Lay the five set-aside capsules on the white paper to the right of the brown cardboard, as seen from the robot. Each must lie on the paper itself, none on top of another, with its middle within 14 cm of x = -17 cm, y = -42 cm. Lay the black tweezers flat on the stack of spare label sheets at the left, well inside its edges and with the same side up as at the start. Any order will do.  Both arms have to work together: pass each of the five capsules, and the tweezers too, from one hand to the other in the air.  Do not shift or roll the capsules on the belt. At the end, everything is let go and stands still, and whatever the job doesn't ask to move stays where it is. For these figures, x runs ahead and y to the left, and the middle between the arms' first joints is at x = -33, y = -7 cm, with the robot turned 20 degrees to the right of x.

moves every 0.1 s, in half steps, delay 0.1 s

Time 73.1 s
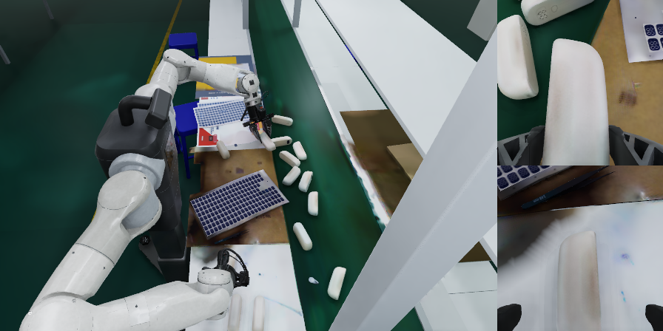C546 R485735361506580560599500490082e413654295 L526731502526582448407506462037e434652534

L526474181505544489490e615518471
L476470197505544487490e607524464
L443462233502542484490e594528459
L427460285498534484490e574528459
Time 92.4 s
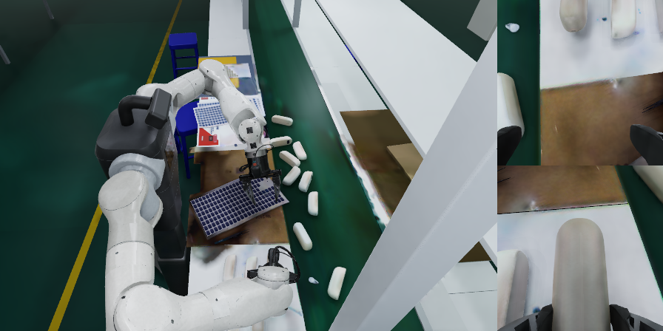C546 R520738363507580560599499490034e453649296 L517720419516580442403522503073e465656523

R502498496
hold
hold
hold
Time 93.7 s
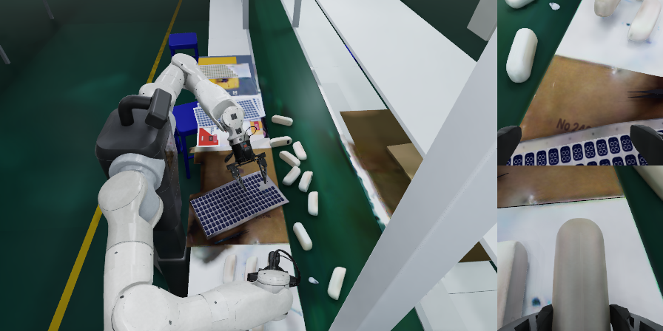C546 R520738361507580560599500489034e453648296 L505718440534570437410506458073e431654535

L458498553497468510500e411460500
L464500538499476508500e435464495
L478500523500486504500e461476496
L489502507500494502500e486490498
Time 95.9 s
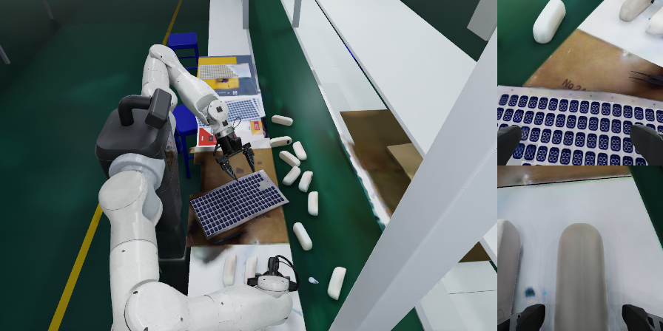C546 R520744360507580560599500489052e455649297 L498718449542571443419500441073e415647535

R501472492
R501472492
R501472492
R501472492
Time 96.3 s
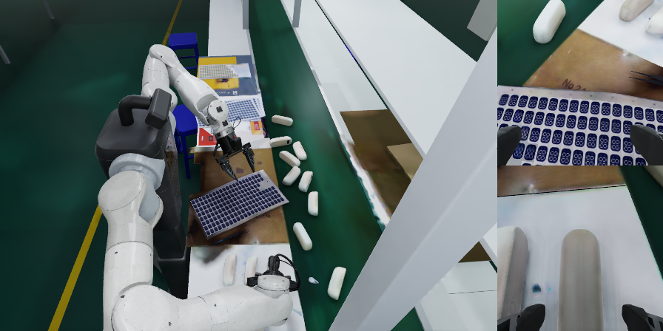C546 R520738358507580560599500489052e452649295 L498718449542571443419500441073e415647535

R501472494
R502484498
R502494500
hold
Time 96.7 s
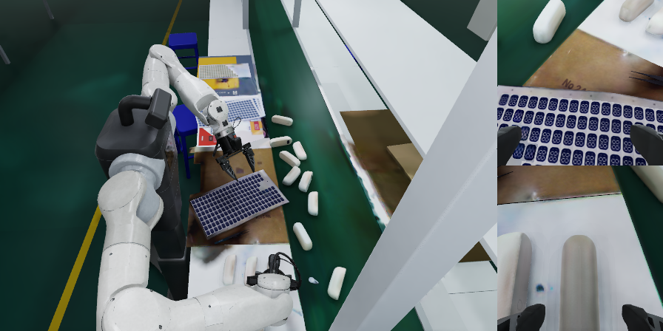C546 R520735357507580560599500489052e450648295 L498718449542571443419500441073e415647535

hold
R499500508500494498500e506498501
R495496529495478494500e525494507
R484496554491456493500e550488516
R473494580491434489500e573484526
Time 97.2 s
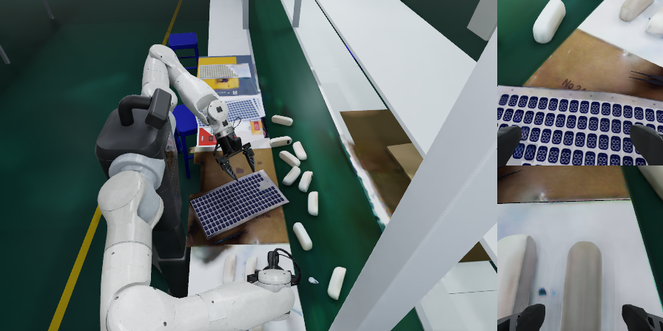C546 R519734363500582558600496505052e456647297 L498718449542571443419500441073e415647535

R460498593488418487500e589482538
R449500598484406486500e598484551
R437504598484396486500e604486565
R430508592486390485500e604490579
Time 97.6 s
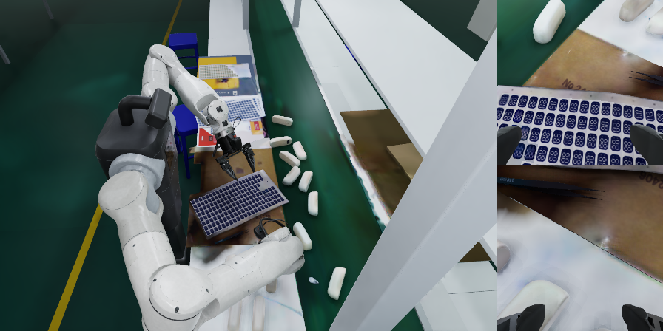C546 R509734382475588540573491567052e473644307 L498718449542571443419500441073e415647535

R431510582486390485500e597496588
R436510574486394485500e585500595
R445508567488400485500e573504596
R454506558492412485500e558508588
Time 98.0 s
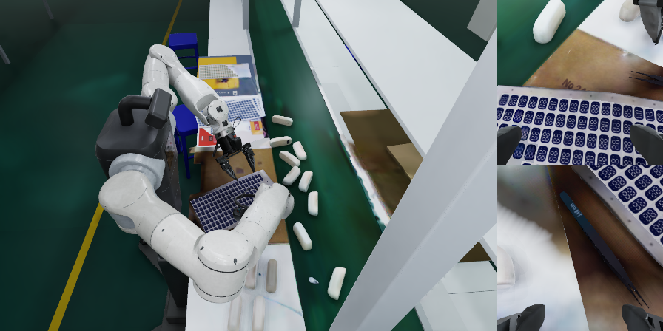C546 R497736396467594505504496600052e491643324 L498718449542571443419500441073e415647535

R465504550494426487500e543508576
R474504539497444490500e529508561
R485502526499468494500e516506536
R491502511500488498500e506504515
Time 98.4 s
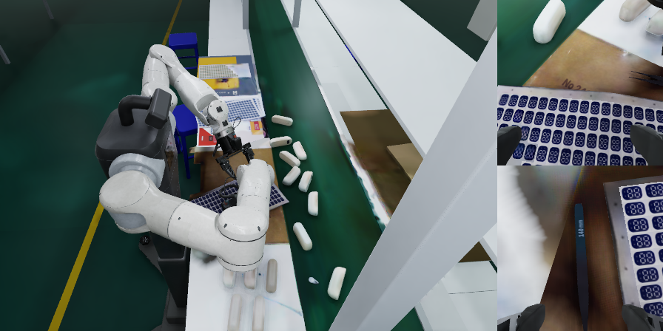C546 R492737404476597491463500593052e498644337 L498718449542571443419500441073e415647535

R496500504
hold
hold
hold
R498504500500500500484
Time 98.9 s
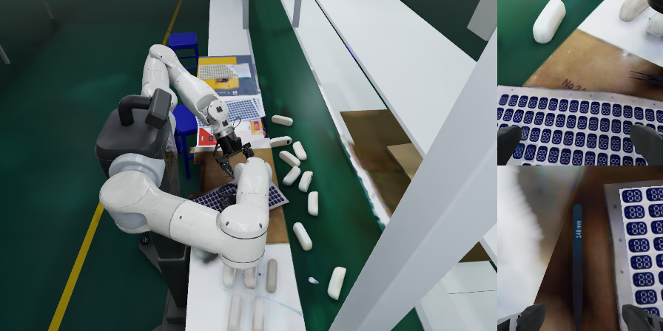C546 R491737404476597491462500593052e498644338 L498718449542571443419500441073e415647535

R498508498500500500484
R498510498500500500491
R498510498e503490508
R500508498e503486508
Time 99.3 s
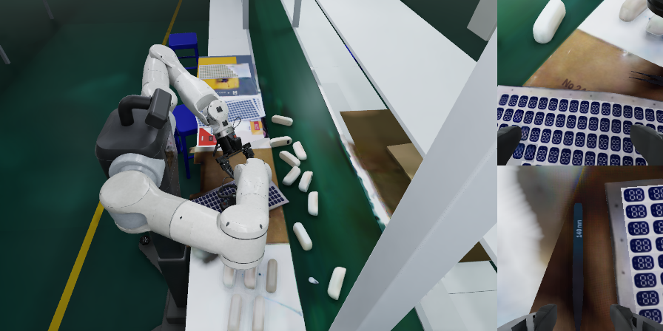C546 R491738404476597491462499593037e499644338 L498718449542571443419500441073e415647535

R504506496
R502506496
R500508498
R500508498
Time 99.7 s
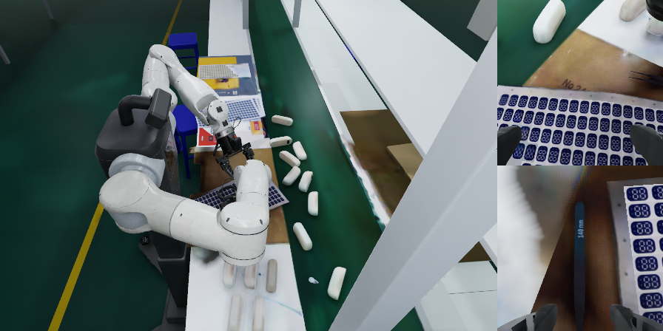C546 R491739404477597490462500592037e499643339 L498718449542571443419500441073e415647535

R500508498
R500506498
R500508498
R500508498
